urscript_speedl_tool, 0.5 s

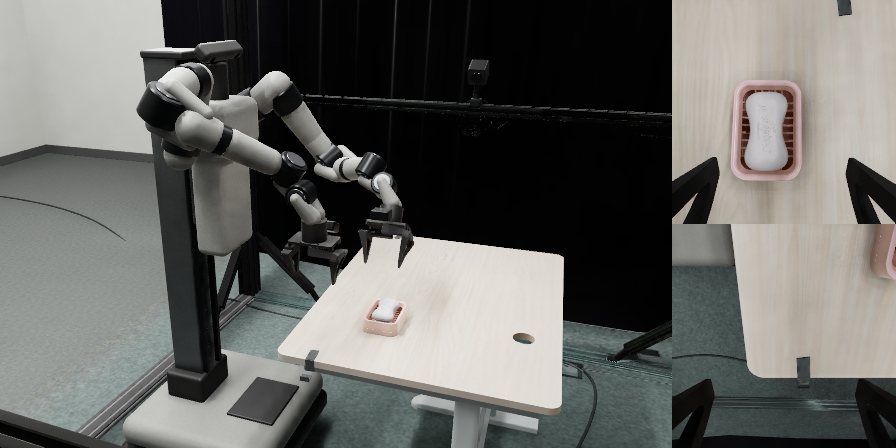R -48 577 1238, 0 100 0, 94 0 -34, 88. L 111 579 1330, -19 82 -54, -94 0 33, 80. Camera 724, 0 34 94, 100 0 0

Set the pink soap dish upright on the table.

speedl(in_tool([0.000, 0.000, 0.000, 0.00, 0.00, 0.00]), a=5) # right
rq_move(0) # right
speedl(in_tool([0.000, -0.001, 0.000, 0.00, 0.01, 0.00]), a=5) # left
rq_move(27) # left
